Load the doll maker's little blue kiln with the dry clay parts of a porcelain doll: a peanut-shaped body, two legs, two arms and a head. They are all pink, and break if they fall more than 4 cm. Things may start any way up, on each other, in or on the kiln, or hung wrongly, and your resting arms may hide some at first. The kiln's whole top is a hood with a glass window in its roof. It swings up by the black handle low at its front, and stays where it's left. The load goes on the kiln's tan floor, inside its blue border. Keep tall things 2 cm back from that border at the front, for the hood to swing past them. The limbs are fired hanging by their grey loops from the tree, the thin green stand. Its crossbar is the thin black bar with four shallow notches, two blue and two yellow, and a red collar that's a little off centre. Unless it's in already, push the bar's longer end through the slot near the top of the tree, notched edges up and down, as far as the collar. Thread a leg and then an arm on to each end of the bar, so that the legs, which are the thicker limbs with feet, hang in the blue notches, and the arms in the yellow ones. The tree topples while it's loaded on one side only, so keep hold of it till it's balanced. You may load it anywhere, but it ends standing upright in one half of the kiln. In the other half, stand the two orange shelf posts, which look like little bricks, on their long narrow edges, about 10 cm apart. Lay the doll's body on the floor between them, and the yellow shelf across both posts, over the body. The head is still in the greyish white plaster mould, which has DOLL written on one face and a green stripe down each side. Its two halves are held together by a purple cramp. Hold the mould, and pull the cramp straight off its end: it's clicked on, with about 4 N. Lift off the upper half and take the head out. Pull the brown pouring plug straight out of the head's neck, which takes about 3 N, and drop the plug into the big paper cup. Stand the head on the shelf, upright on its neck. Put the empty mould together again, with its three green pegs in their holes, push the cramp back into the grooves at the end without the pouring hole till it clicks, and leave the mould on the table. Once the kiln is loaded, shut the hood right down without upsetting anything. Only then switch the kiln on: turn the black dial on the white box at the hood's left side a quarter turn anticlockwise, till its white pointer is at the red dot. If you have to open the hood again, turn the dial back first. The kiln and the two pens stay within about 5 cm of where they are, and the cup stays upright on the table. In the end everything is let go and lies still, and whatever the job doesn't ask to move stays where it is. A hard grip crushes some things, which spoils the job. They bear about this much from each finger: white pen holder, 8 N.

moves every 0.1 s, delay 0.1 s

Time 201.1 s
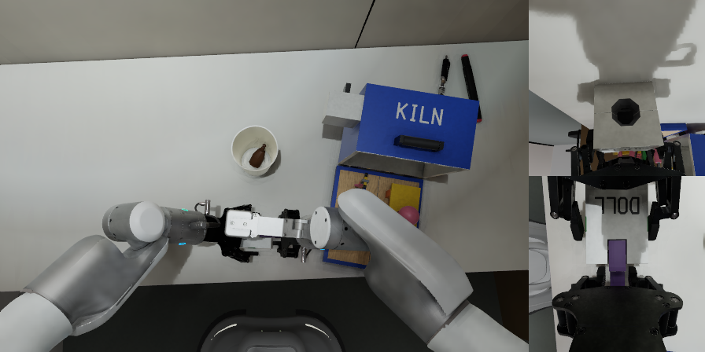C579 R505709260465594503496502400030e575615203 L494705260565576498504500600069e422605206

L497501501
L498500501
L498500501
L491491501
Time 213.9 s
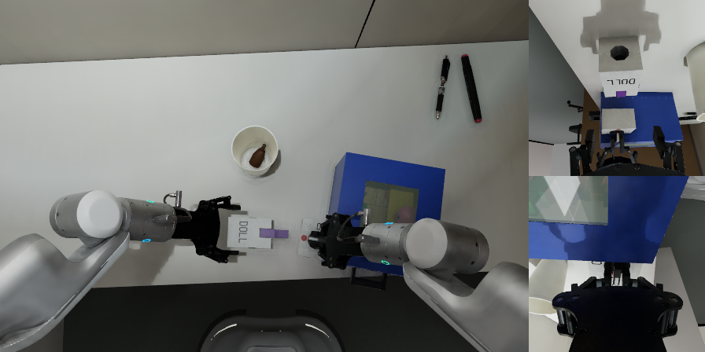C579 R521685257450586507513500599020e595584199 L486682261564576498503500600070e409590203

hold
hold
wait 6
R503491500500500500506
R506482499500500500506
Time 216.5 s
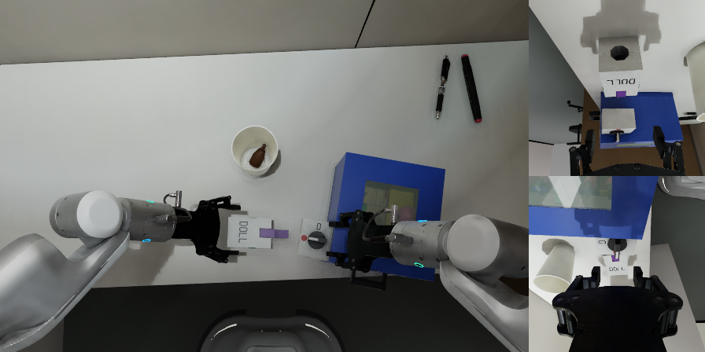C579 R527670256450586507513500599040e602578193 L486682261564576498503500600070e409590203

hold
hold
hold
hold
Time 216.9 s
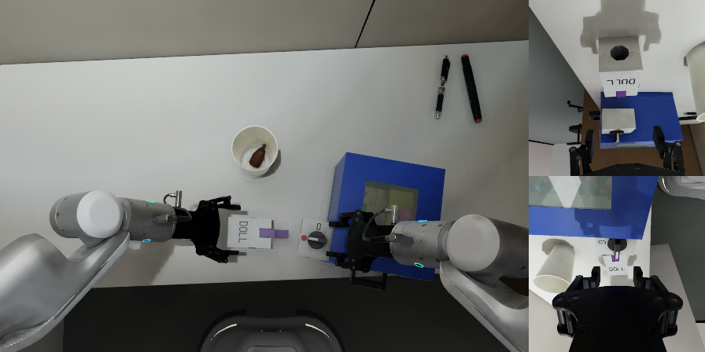C579 R527670256450586507513500599040e602578193 L486682261564576498503500600070e409590203

done
